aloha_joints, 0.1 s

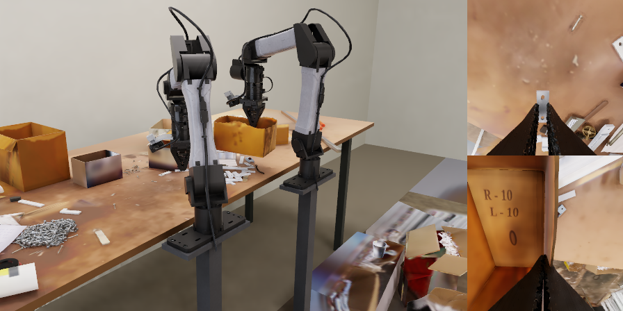R joints -11 85 72 -75 0 -24, 251 -276 149, 1 -1 -100, 22 -98 1, 2. L joints -35 113 83 -61 0 -83, 295 24 59, -2 2 -100, 74 -68 -2, 12. Camera -580 854 454, 60 -74 -29, -78 -63 0
[-0.609, 1.967, 1.444, -1.065, 0.000, -1.447, 0.13, -0.183, 1.488, 1.251, -1.311, 0.005, -0.413, 0.03]

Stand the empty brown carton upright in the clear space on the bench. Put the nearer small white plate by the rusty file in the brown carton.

[-0.547, 1.833, 1.378, -1.111, -0.033, -1.263, 0.07, -0.025, 1.474, 1.247, -1.338, 0.002, -0.202, 0.02]
